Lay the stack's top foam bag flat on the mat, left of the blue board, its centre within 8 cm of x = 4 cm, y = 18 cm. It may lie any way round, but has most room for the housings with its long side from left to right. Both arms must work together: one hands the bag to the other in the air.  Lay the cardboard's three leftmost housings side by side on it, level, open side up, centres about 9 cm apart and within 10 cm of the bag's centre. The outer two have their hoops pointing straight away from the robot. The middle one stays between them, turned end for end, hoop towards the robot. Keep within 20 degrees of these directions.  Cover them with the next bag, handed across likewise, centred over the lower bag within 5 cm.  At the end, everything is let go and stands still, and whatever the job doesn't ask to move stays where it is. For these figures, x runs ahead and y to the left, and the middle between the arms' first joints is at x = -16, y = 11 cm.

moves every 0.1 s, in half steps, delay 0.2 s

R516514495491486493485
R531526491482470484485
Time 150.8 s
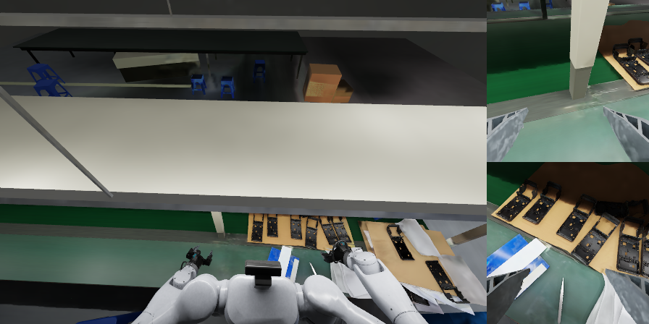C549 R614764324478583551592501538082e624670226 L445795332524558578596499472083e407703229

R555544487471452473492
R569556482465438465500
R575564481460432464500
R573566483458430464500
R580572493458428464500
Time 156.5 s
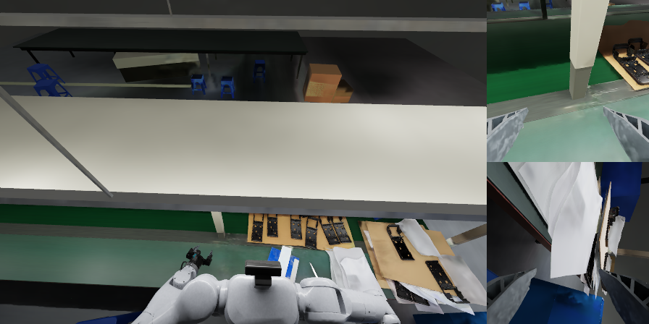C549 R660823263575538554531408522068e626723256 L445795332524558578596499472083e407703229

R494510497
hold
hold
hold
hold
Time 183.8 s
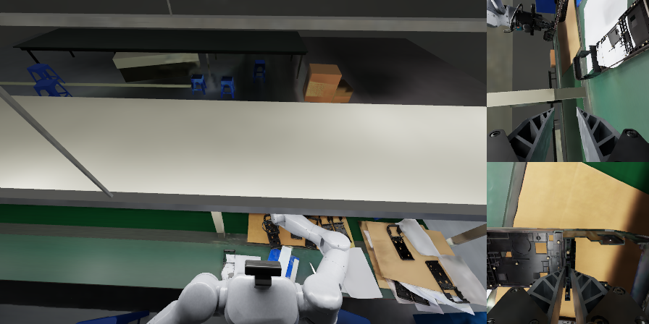C549 R548808367485598511465484592005e607717311 L449800293543521588490598481024e411709225

R478492394489414529495
R464494399496408524495e504486504
R457496408504408520495e491488515
R446494419517406512495
R437496428527406510495
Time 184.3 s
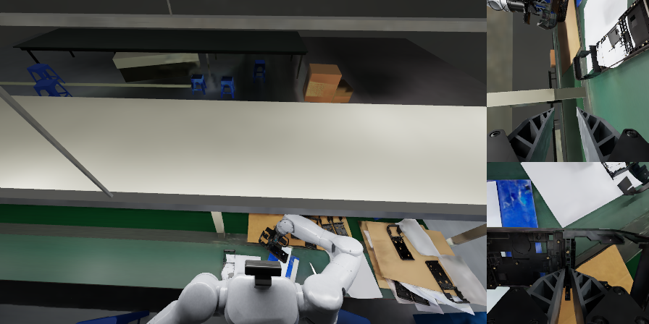C549 R539806339464591480412474541005e613714306 L449800293543521588490598481024e411709225

R427496432533408509495
R426498439539410506495
R424498439541410506495
R422500437541410506495
R422500437541412506495
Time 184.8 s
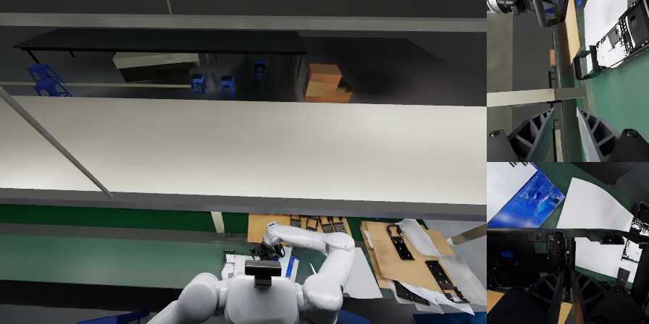C549 R523806324476596485416472454005e606715312 L449800293543521588490598481024e411709225

R422500437541410506495e436494548
R424500437541410506495e421480558
R427498445543410504495
R441526451530434503495
R452554456518458502495e414508528
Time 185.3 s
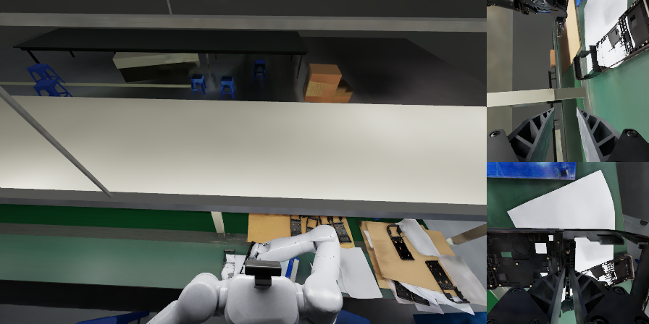C549 R505806310475597504477498403005e592716320 L449800293543521588490598481024e411709225

R475560472508482499495e431508518
R487546487504492498495
R494524501
R498510500
hold
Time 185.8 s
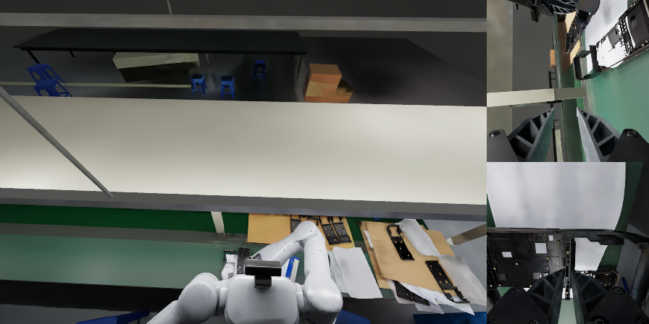C549 R499816304474596507495506400005e579717325 L449800293543521588490598481024e411709225

R500502504
R500500504
R500500504
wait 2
R498518504504498496495
R498536504507498491495
R498540498505498493495
R497536494e474508500
R500530496e478502502
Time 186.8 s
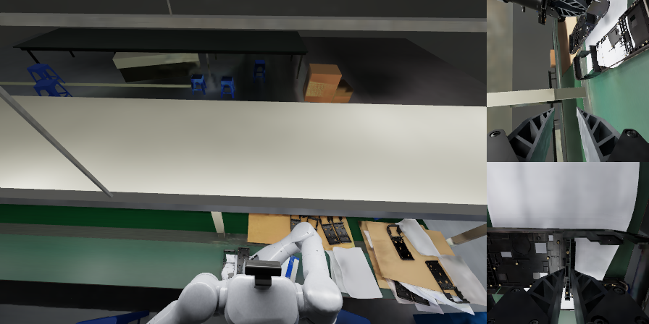C549 R498822305477597510496510401005e575720324 L449800293543521588490598481024e411709225

R500526500
R500514500
R500506498
hold
hold
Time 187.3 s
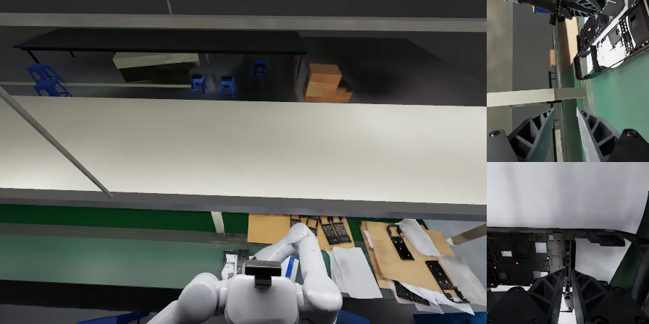C549 R498827304477597510496510401005e572721324 L449800293543521588490598481024e411709225

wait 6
R502502498498500500520
R502502498498500500520
R500500502500500500515
R498498504
hold
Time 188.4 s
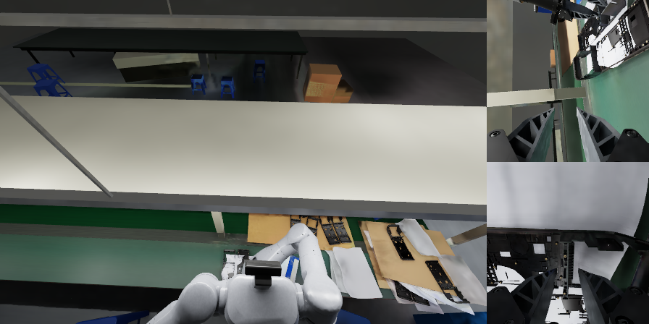C549 R498827304477597509497509400024e572721324 L449800293543521588490598481024e411709225

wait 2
R508470499
R518442496500504500500
R551436527503544506500
R584444560503584510500
R611460574501606512500
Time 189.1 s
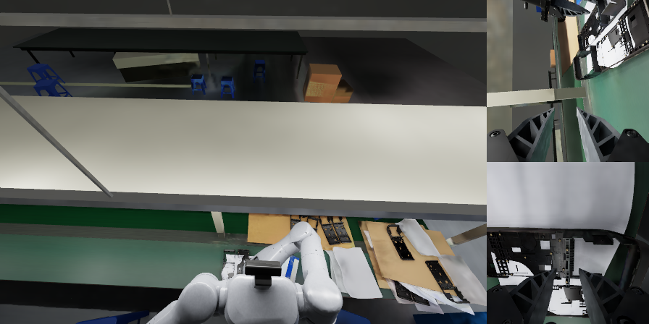C549 R502818306477596514485511402024e580719322 L449800293543521588490598481024e411709225

R614466578501612514500e615496443
R620476581498612516500e605488440
R621480587498610518500
R629488592494608523500
R629496592490604527500
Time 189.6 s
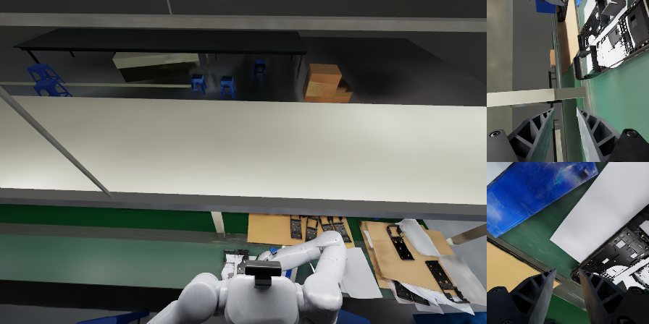C549 R529810327487593533409502458024e606717310 L449800293543521588490598481024e411709225

R634506600489598531500
R634510600489590535500
R636516598489584537500
R633520596490582539500
R631522594488580539500
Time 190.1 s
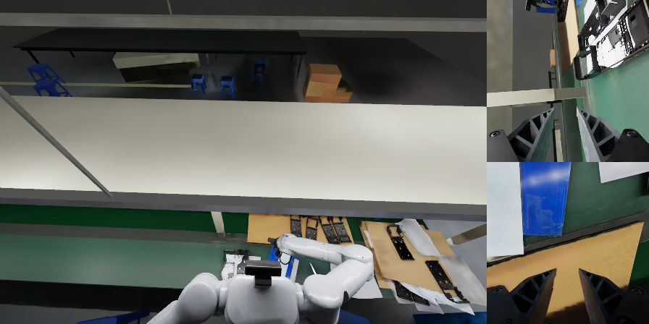C549 R558811351484593533413471539024e622712295 L449800293543521588490598481024e411709225

R629522594488580539500
R628522597490580539500
R625524593490578541500
R608522582491568537500
R593520572491560531500
